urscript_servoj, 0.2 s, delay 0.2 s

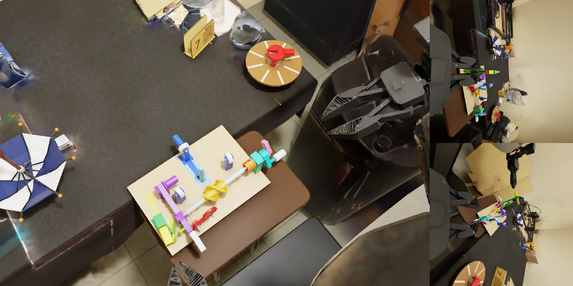R joints 79 -70 -44 -135 -50 5 32, 264 -182 193, 29 80 -52, 89 -43 -17, 33. L joints 81 22 -2 -141 3 -18 11, 209 199 194, 94 -17 -29, -18 -98 -2, 4. Camera 134 182 787, 35 -24 -91, -58 -82 0
servoj([1.3846, -1.2243, -0.7692, -2.3638, -0.8689, 0.0930, 0.5620]) # right
rq_move(163) # right
servoj([1.4224, 0.3838, -0.0263, -2.4692, 0.0597, -0.3168, 0.1951]) # left
rq_move(245) # left

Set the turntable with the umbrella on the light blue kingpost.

servoj([1.0585, -1.2392, -0.2719, -1.9179, -0.9654, -0.4068, 0.5612]) # right
rq_move(159) # right
servoj([1.4224, 0.3835, -0.0262, -2.4687, 0.0589, -0.3168, 0.1955]) # left
rq_move(246) # left
